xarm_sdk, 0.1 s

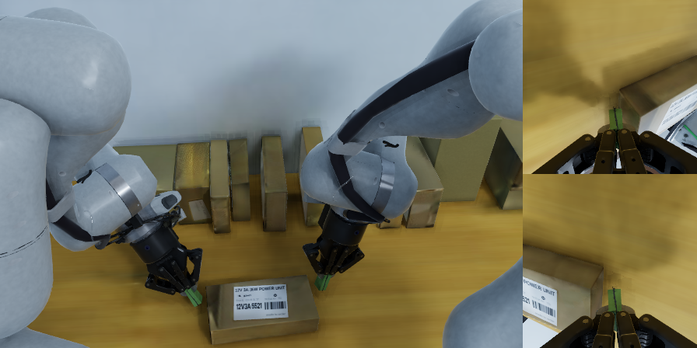R 358 -104 34, -19 29 -94, 21 -92 -33, 0. L 340 141 28, -32 -51 -80, 13 -86 50, 0. Camera -330 53 892, 77 -4 -64, -6 -100 0
right.set_servo_cartesian([358.3, -103.9, 34.4, -160.8, 6.8, 15.2])
right.set_gripper_position(2)
left.set_servo_cartesian([340.1, 141.0, 27.9, 148.1, 20.0, -3.7])
left.set_gripper_position(3)

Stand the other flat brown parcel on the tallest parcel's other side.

right.set_servo_cartesian([362.2, -100.9, 26.2, -160.8, 7.2, 15.0])
right.set_gripper_position(0)
left.set_servo_cartesian([340.1, 141.0, 24.6, 148.4, 19.7, -3.6])
left.set_gripper_position(0)
